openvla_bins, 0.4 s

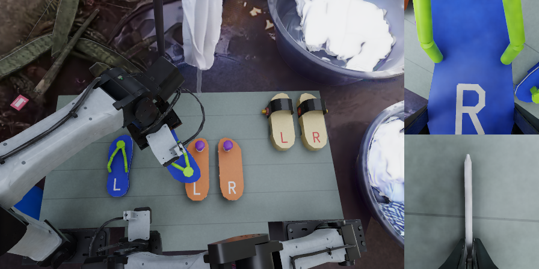R -157 288 733, -3 0 100, 99 -10 3, 8. L -104 -7 648, 9 25 97, -83 55 -7, 64. Camera 883, 2 -31 -95

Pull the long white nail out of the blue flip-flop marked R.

128 128 128 128 128 128 0 128 128 128 128 128 128 60
